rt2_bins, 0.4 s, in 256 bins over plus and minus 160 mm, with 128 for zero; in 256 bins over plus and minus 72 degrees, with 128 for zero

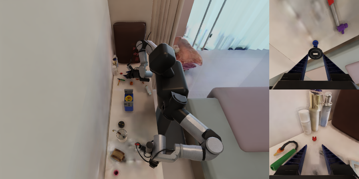R 344 -385 33, 77 -48 -42, -54 -84 0, 56. L 93 457 65, 0 0 -100, -51 -86 0, 54. Camera 231 654 1118, 1 -61 -79, -100 -1 0

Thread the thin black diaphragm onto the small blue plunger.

0 128 128 128 128 128 128 119 142 119 119 128 128 114 223
